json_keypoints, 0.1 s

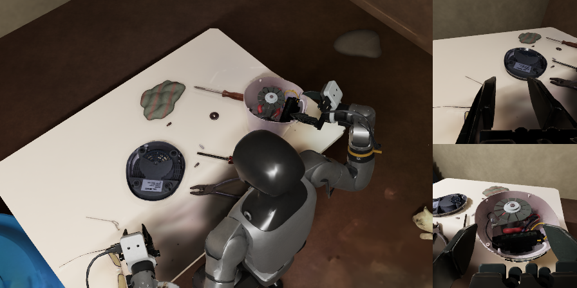R 159 -285 176, 89 34 -29, 34 -94 -5, 82. L 174 268 158, 87 -40 -28, -40 -91 5, 36. Camera -257 392 1210, 39 -35 -85, -66 -75 0
{"right": {"points": [51.8, -326.5, 210.4, 141.7, -237.7, 178.4, 176.6, -333.3, 173.4]}, "left": {"points": [68.8, 315.8, 191.0, 162.4, 242.3, 159.1, 185.0, 293.3, 156.6]}}

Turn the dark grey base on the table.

{"right": {"points": [47.2, -327.8, 210.6, 137.8, -239.8, 178.4, 172.1, -335.6, 174.0]}, "left": {"points": [77.0, 308.8, 187.8, 167.2, 232.2, 154.0, 191.2, 280.8, 151.6]}}
